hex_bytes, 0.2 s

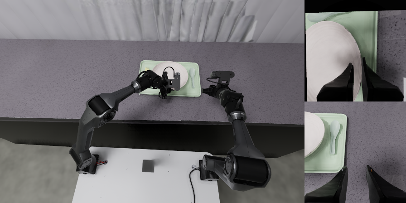R 307 674 475, 6 71 70, 100 0 -9, 31. L 93 756 535, 44 82 36, -3 42 -91, 18. Camera 800, -1 86 51, 100 1 0

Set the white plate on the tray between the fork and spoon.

800800800800800800AE58037FB7FF800800800D03
